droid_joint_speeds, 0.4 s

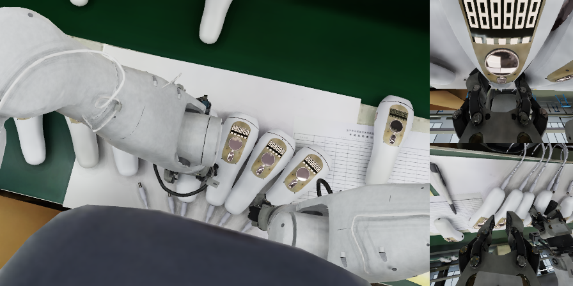R joints 30 -74 -61 -133 -90 -28 27, 229 -101 100, 15 16 -98, -10 98 14, 24. L joints -13 -90 55 -95 -97 32 -4, 269 59 24, -12 -1 -99, 7 -100 0, 55. Camera 190 -10 974, 16 4 -99, 24 -97 0

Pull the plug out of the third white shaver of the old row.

[0.00, 0.00, 0.00, 0.00, 0.00, 0.00, 0.00, 0.80, -0.05, 0.02, -0.01, -0.02, 0.00, 0.00, -0.03, 0.67]
